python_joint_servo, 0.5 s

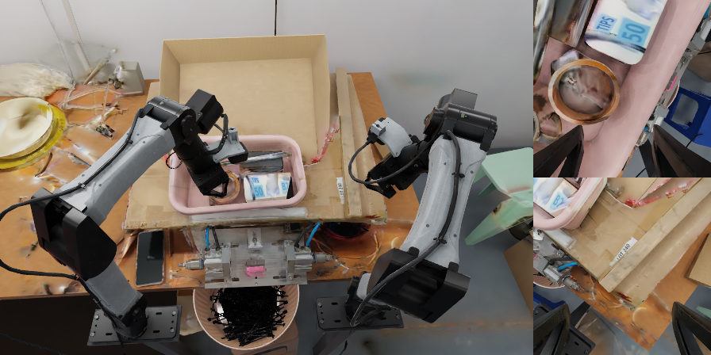R joints -27 74 90 -92 -24 -65, 226 -309 333, 39 26 -88, 64 -77 5, 89. L joints -33 96 97 -81 11 29, 261 59 264, 4 -26 -97, -90 -43 8, 60. Camera -178 -35 910, 57 -3 -82, -5 -100 0
right.servo_j([-0.479, 1.285, 1.572, -1.612, -0.426, -1.136])
right.gripper.move(0.089)
left.servo_j([-0.572, 1.681, 1.697, -1.412, 0.199, 0.512])
left.gripper.move(0.060)

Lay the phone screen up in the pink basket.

left.servo_j([-0.408, 1.150, 1.125, -1.393, 0.060, 0.074])
left.gripper.move(0.086)
